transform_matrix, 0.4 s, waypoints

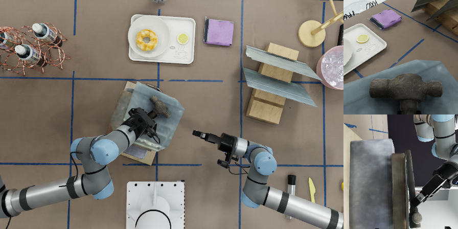R 355 -160 168, 31 95 0, 0 0 100, 87. L 425 9 194, 40 -47 -79, -75 -67 1, 22. Camera 379 -41 1300, 4 -3 -100, 0 -100 2
right matrix: -0.951 0.004 0.309 0.355 0.309 -0.003 0.951 -0.160 0.005 1.000 0.002 0.168; gripper: 0.087
left matrix: 0.529 -0.746 0.404 0.425 -0.581 -0.666 -0.468 0.009 0.618 0.013 -0.786 0.194; gripper: 0.022

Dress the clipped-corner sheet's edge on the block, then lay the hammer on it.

left matrix: 0.529 -0.746 0.404 0.425 -0.583 -0.666 -0.466 0.008 0.617 0.011 -0.787 0.193; gripper: 0.039
